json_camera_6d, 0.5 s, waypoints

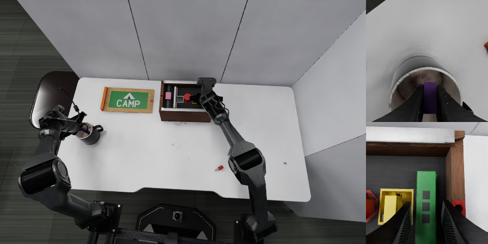R 103 -116 983, 2 -17 98, 100 2 -2, 30. L -469 24 947, -5 12 99, 64 -76 12, 12. Camera 996, 0 -38 -93
{"right": {"position": [0.103, -0.116, 0.983], "rotation": [0.019, -0.984, -0.175, 1.000, 0.023, -0.018], "gripper": 0.030}, "left": {"position": [-0.469, 0.024, 0.947], "rotation": [-0.765, -0.643, 0.036, 0.641, -0.757, 0.123], "gripper": 0.012}}

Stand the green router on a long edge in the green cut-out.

{"right": {"position": [0.104, -0.131, 0.935], "rotation": [0.027, -0.979, -0.200, 1.000, 0.028, -0.001], "gripper": 0.031}, "left": {"position": [-0.466, 0.036, 0.983], "rotation": [-0.761, -0.647, 0.041, 0.647, -0.754, 0.114], "gripper": 0.000}}
